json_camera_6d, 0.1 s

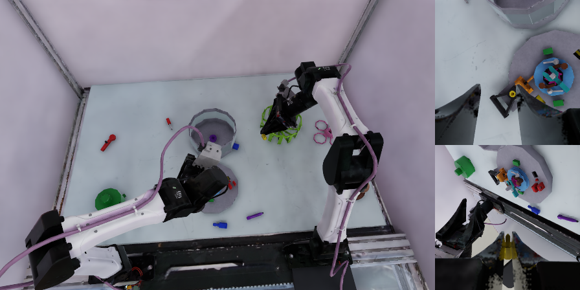R 151 -47 846, -69 40 60, 71 52 47, 4. L -79 80 817, -4 -46 89, 91 36 22, 38. Camera 923, -1 -49 -87
{"right": {"position": [0.151, -0.047, 0.846], "rotation": [0.128, -0.750, 0.649, 0.712, 0.525, 0.466], "gripper": 0.004}, "left": {"position": [-0.079, 0.080, 0.817], "rotation": [0.419, -0.813, -0.404, 0.907, 0.357, 0.222], "gripper": 0.038}}

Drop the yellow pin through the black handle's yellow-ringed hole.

{"right": {"position": [0.134, -0.036, 0.872], "rotation": [0.172, -0.739, 0.651, 0.707, 0.553, 0.441], "gripper": 0.000}, "left": {"position": [-0.041, 0.070, 0.816], "rotation": [0.503, -0.742, -0.443, 0.864, 0.419, 0.279], "gripper": 0.036}}
